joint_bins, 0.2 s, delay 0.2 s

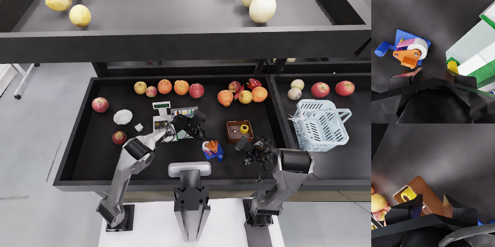R joints -6 97 -24 4 -10 -62, 305 -333 97, 55 -8 -83, -64 60 -48, 35. L joints -42 130 -97 -9 40 12, 386 -67 134, 24 -34 -91, 74 67 -5, 40. Camera -160 -4 1084, 54 0 -84, -3 -100 -2

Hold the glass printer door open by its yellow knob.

111 135 130 65 108 177 106 126 129 127 128 129 128 115
